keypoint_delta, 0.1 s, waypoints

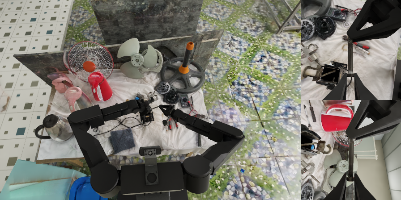R 58 1115 568, -83 8 55, -5 -100 7, 12. L -14 1111 545, 59 77 24, 39 -1 -92, 11. Camera 1385, -1 87 49, 100 1 0

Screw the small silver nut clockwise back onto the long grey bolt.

R493530503497442505502466495 L494504513500498495509502474
